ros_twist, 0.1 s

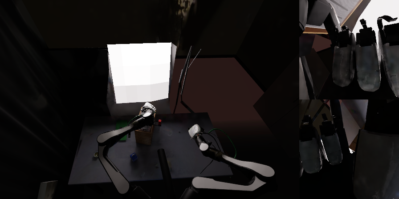R 376 -310 200, 20 -34 -92, -95 -30 -9, 65, tips 14 115 76, 16 25 82, 19 75 9, 38 72 0, 53 70 -9. L 515 94 243, -1 0 -100, 98 -19 -1, 19, tips 29 -96 68, 29 -51 70, 21 -77 4, 37 -74 -6, 52 -73 -17. Camera -126 69 1165, 67 -1 -74, 0 -100 1

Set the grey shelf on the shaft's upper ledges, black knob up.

right_twist: {linear: {x: 0.000, y: 0.000, z: 0.000}, angular: {x: 0.00, y: 0.00, z: 0.00}}
right_gripper: {position: 0.062}
right_thumb: {thumb_x: 0.000, thumb_y: 0.000, thumb_z: 0.000}
right_index: {index_x: 0.000, index_y: 0.000, index_z: 0.000}
right_middle: {middle_x: 0.000, middle_y: 0.000, middle_z: 0.000}
right_ring: {ring_x: 0.000, ring_y: 0.000, ring_z: 0.000}
right_little: {little_x: 0.000, little_y: 0.000, little_z: 0.000}
left_twist: {linear: {x: -0.008, y: 0.006, z: -0.052}, angular: {x: 0.00, y: 0.00, z: 0.00}}
left_gripper: {position: 0.000}
left_thumb: {thumb_x: 0.000, thumb_y: 0.000, thumb_z: 0.000}
left_index: {index_x: 0.000, index_y: 0.000, index_z: 0.000}
left_middle: {middle_x: 0.000, middle_y: 0.000, middle_z: 0.000}
left_ring: {ring_x: 0.000, ring_y: 0.000, ring_z: 0.000}
left_little: {little_x: 0.000, little_y: 0.000, little_z: 0.000}
